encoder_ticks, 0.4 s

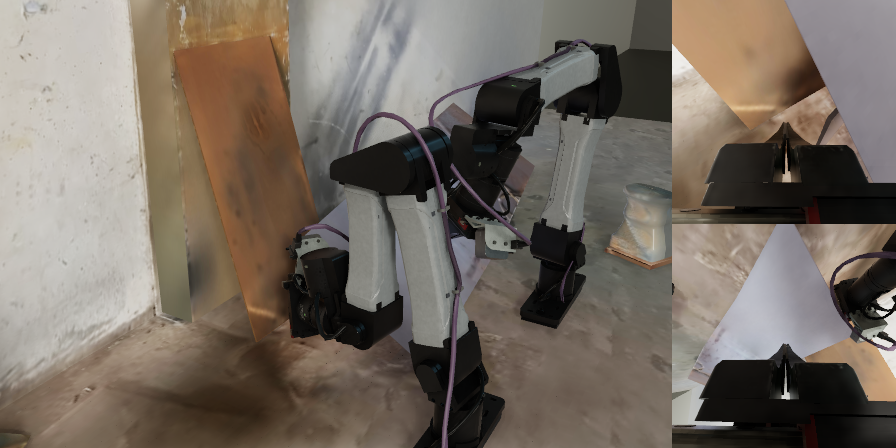R joints 77 80 72 -71 18 -68, 138 0 187, 35 10 -93, 54 79 29, 0. L joints -9 105 14 75 22 8, 344 114 41, 82 -52 -26, -54 -84 -4, 0. Camera -260 922 631, 50 -78 -39, -84 -54 -1
2926,2961,2868,1236,2258,1273,0,1941,3240,2206,2897,2301,2143,0

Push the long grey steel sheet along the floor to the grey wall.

2926,2961,2868,1236,2258,1273,0,1902,3247,2224,2927,2350,2144,0
